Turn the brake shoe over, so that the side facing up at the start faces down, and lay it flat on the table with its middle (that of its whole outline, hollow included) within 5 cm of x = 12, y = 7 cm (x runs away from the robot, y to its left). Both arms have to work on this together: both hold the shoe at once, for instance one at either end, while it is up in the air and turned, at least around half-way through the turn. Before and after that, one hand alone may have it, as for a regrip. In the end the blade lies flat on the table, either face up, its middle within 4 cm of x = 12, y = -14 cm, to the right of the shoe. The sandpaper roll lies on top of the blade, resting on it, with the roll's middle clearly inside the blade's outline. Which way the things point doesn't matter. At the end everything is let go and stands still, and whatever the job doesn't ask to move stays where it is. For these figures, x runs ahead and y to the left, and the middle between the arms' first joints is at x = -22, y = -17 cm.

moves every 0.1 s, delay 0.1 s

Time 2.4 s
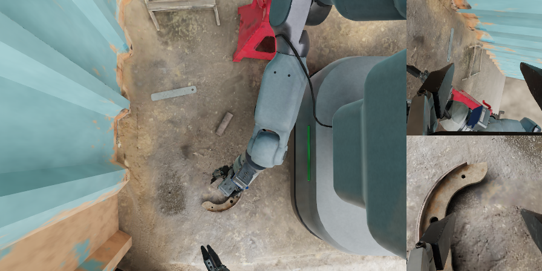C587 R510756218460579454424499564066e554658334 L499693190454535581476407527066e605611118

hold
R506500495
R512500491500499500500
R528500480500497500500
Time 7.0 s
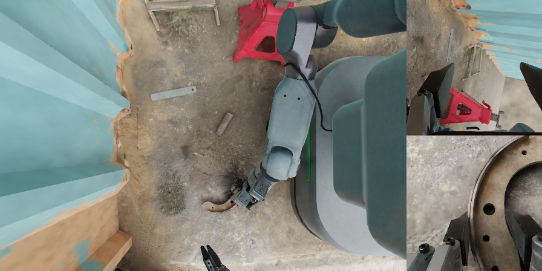C587 R523767207461578451421499562037e559664322 L499693190453535581476407527066e605611118

R500499500500500500464
R500499500500500500464
R500493500
R500487500
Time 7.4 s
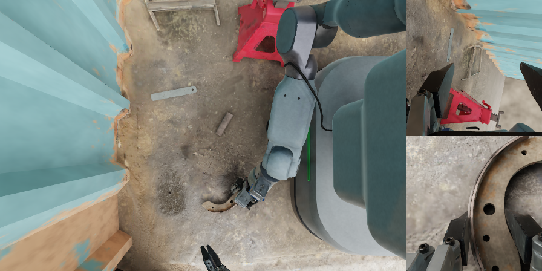C587 R523767207461578451421499561037e559664322 L499693190453535581476407527066e605611118

R499472497 Le487484492
R497460495 Le482480489
R492451497493503499490 L502501501
R489448502488506497490
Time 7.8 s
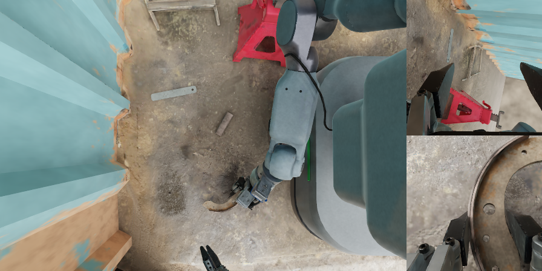C587 R523755209462578451422501563037e559661330 L499693190454535581476407527066e601607116

R481442512482510495490 L499498505503499501500e486492495
R478435515477512494490 L499498509506499500500e484496496
R475431518476514494490e527482547 L498497518511500499500
R477431518476514493490e531483541 L495494525517500500500
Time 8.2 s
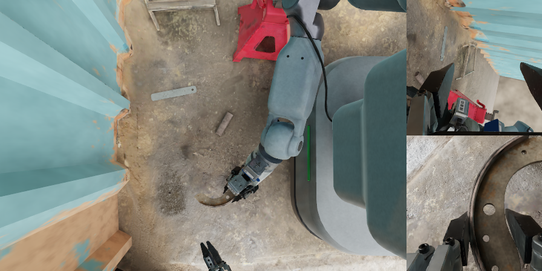C587 R515734217459567438434525571037e564655346 L499691195454527584476405518066e599611117

R477430517475514493490 L494493530520500500500
R475430519475514494490 L491494528520499500500e486534514
R475430520476514494490 L491493529520499500500e478527511
R476431520476513494490 L494495529519499499500
